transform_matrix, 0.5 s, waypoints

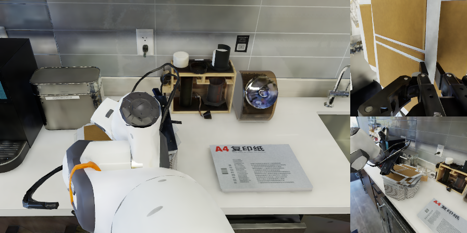R 491 -72 204, 58 22 -79, -75 -24 -62, 15. Camera -106 -212 777, 79 1 -62, 3 -100 2
matrix: 0.328 -0.749 0.575 0.491 -0.944 -0.243 0.221 -0.072 -0.026 -0.616 -0.788 0.204; gripper: 0.015

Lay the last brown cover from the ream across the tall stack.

matrix: 0.346 -0.717 0.605 0.488 -0.938 -0.264 0.223 -0.071 0.000 -0.645 -0.764 0.192; gripper: 0.000
